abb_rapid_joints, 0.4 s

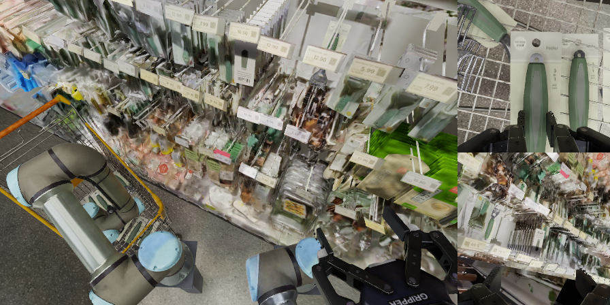R joints 108 -166 93 -89 -97 -11, -41 -135 1504, 93 18 -33, -26 94 -23, 88. L joints 137 -19 120 -191 -93 -113, 206 622 504, 3 -4 -100, -34 -94 3, 26. Camera -153 29 1822, 56 1 -83, 4 -100 1
T_ROB_R: MoveAbsJ [108.0,-166.2,93.2,-88.5,-97.1,-11.2], vmax, fine, tool0;
T_ROB_R: g_MoveTo 87.6;
T_ROB_L: MoveAbsJ [136.5,-18.9,119.5,-190.8,-92.9,-113.0], vmax, fine, tool0;
T_ROB_L: g_MoveTo 26.2;

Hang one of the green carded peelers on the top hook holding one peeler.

T_ROB_L: MoveAbsJ [136.5,-21.1,120.6,-189.9,-92.9,-113.0], vmax, fine, tool0;
T_ROB_L: g_MoveTo 0.0;
